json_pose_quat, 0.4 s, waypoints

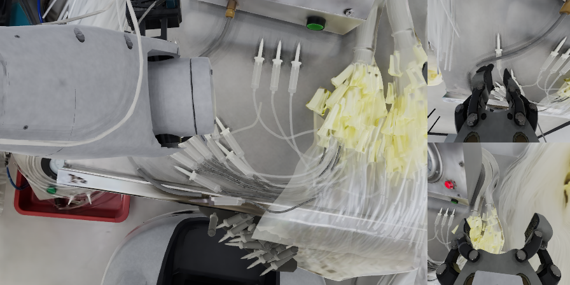R 457 -240 144, 79 12 -60, 17 -98 2, 121. L 384 139 44, 21 5 -98, 24 -97 0, 19. Camera 284 69 763, 3 1 -100, 15 -99 0
{"right": {"position": [0.457, -0.240, 0.144], "rotation": [0.028, -0.890, -0.082, -0.448], "gripper": 0.121}, "left": {"position": [0.384, 0.139, 0.044], "rotation": [0.014, -0.987, -0.122, -0.106], "gripper": 0.019}}

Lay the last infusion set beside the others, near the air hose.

{"left": {"position": [0.376, 0.136, 0.025], "rotation": [0.014, -0.986, -0.129, -0.107], "gripper": 0.018}}
